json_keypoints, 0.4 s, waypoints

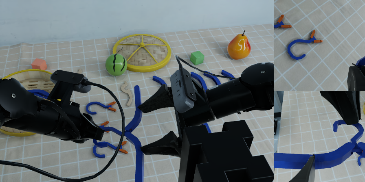R 219 3 209, 11 87 -47, 99 -14 -3, 99. L 243 109 186, 29 -53 -80, -63 -73 26, 5. Camera -111 76 647, 70 -11 -71, -16 -99 0
{"right": {"points": [206.8, -102.2, 266.0, 160.8, 10.7, 210.7, 278.2, -5.3, 207.4]}, "left": {"points": [208.8, 172.8, 281.4, 235.6, 99.7, 189.2, 251.3, 118.1, 182.5]}}

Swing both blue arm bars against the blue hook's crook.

{"right": {"points": [217.3, -39.3, 247.3, 171.5, 73.6, 191.5, 289.6, 56.7, 187.9]}, "left": {"points": [209.0, 171.0, 283.5, 239.2, 99.8, 191.3, 251.7, 114.5, 186.1]}}
